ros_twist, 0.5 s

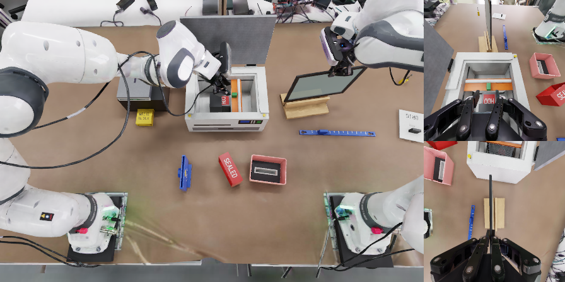R 476 -392 262, 2 -3 -100, 99 13 2, 6. L 468 -12 178, -1 -53 -84, -100 2 1, 41. Camera -14 35 938, 32 2 -95, 0 -100 -2

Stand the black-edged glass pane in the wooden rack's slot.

right_twist: {linear: {x: -0.004, y: -0.009, z: -0.017}, angular: {x: 0.00, y: 0.05, z: 0.01}}
right_gripper: {position: 0.000}
left_twist: {linear: {x: 0.000, y: -0.001, z: 0.001}, angular: {x: 0.00, y: 0.00, z: 0.00}}
left_gripper: {position: 0.040}
